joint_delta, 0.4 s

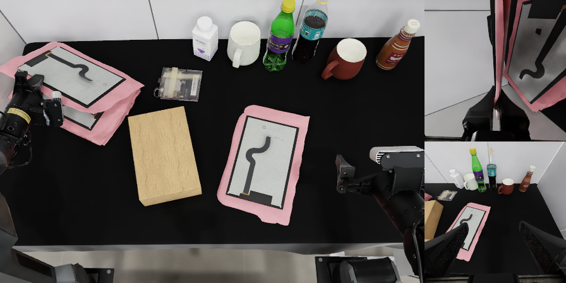R joints 1 31 -36 -1 46 2, 203 -301 227, 80 2 -60, 2 -100 -1, 100. L joints 22 99 -50 48 -33 66, 465 404 140, 93 -4 -36, -35 19 -92, 5. Camera -11 -3 857, 39 0 -92, -4 -100 -1

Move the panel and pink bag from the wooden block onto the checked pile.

R500500500500500500501 L511563523388467631513
